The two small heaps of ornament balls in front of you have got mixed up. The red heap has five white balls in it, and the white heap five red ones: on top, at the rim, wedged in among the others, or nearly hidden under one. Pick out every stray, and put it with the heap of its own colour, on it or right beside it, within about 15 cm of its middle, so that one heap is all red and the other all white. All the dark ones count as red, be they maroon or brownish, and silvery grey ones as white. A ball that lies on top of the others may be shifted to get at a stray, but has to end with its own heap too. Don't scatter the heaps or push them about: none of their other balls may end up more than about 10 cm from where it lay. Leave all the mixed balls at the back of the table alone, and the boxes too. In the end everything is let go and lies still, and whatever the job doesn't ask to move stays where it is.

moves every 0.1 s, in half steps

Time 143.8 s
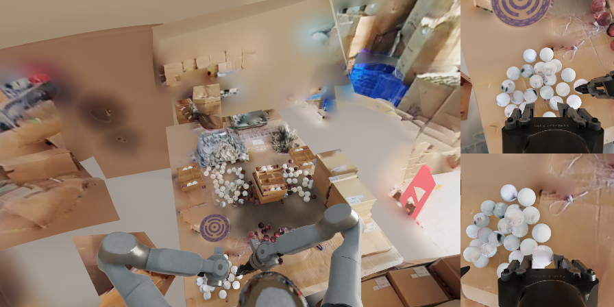C545 R504818340459591497587540527037e605693350 L481795332498598520600503494041e398684319

R502522500
R502520498
R502516498
R500510496e487494506
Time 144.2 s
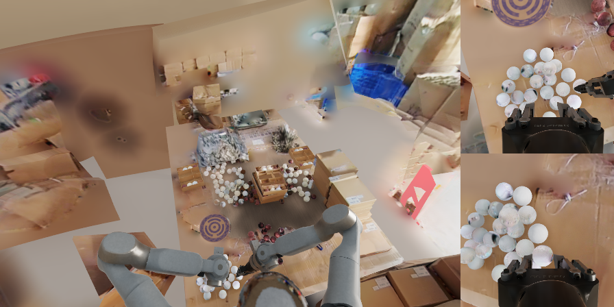C545 R504821340459591497588540527037e604695350 L481795332498598520600503494041e398684319

R500510498e485492506
R500510502
R502514502
R500512498
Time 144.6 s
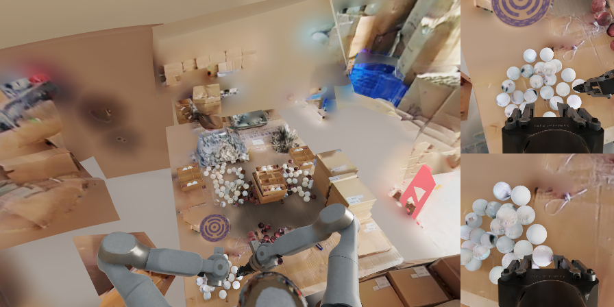C545 R504823340459591497588540527037e602694351 L481795332498598520600503494041e398684319

R501508496
R500504498
hold
hold
R500502496
R500502496
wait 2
R500500498500500500514
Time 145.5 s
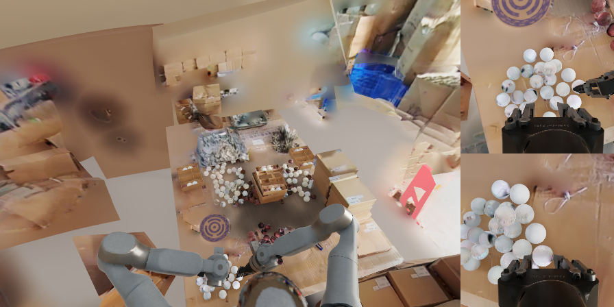C545 R504824340459591497588540527037e602695351 L481795332498598520600503494041e398684319

R500500500500500500505
R500498498
hold
R508484499
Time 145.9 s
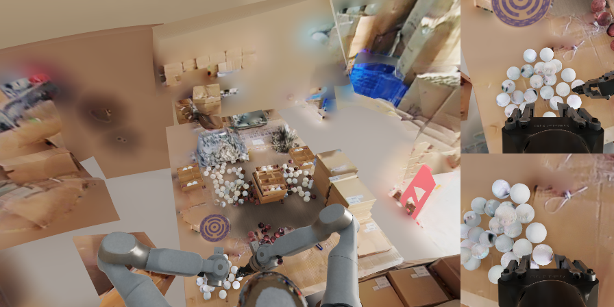C545 R504824339459591496587540527041e602694351 L481795332498598520600503494041e398684319

R514472502e512468497
R519458506e523458491
R521452505
R523446505
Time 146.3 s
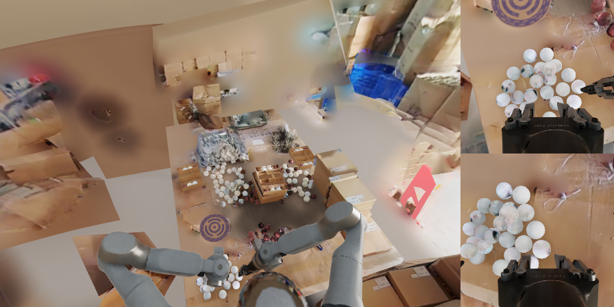C545 R508816339460591496588540527041e606688349 L481795332498598520600503494041e398684319

R523444507
R523442507
R523444505e556480467
R513464504e541498477
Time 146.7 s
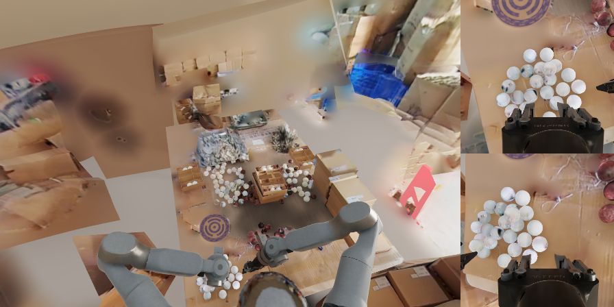C545 R513805340460591497588540527041e614682344 L481795332498598520600503494041e398684319

R500486504
hold
hold
hold
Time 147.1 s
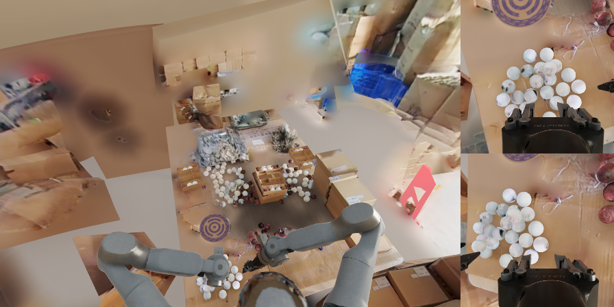C545 R513805340459591497588540527041e616682343 L481795332498598520600503494041e398684319

hold
hold
hold
hold
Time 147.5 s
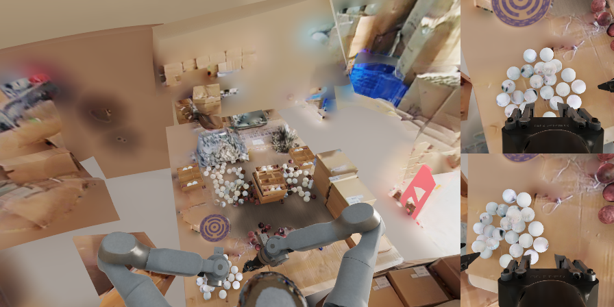C545 R513805340459591497588540527041e616682343 L481795332498598520600503494041e398684319

hold
hold
hold
hold
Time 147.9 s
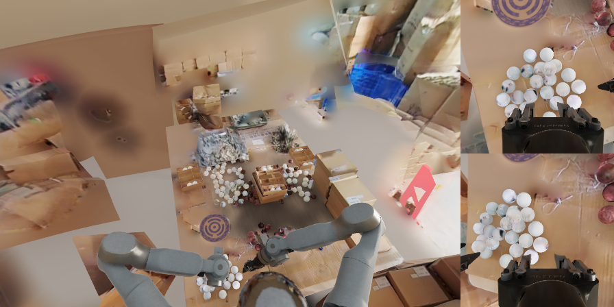C545 R513805340459591497588540527041e616682343 L481795332498598520600503494041e398684319

done
